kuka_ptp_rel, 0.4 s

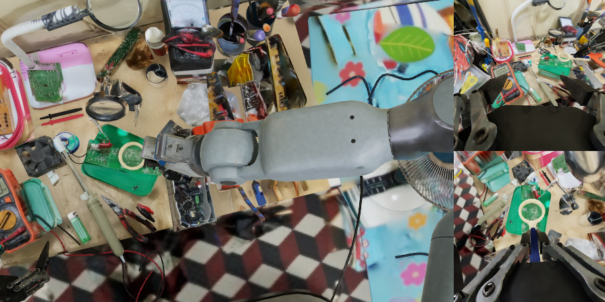R joints 16 61 -86 103 81 -28 11, 407 78 128, 19 51 -84, 93 -36 0, 14. L joints 121 -72 -71 -135 -25 29 32, 294 334 246, 77 -22 -60, -27 -96 0, 101. Camera 259 -48 1059, 14 -3 -99, -22 -98 0

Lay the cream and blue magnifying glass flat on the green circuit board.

R: PTP_REL {A1 -1.29, A2 2.20, A3 -0.74, A4 -2.83, A5 -0.92, A6 1.29, A7 -0.64}
R: GRIP(0.0)
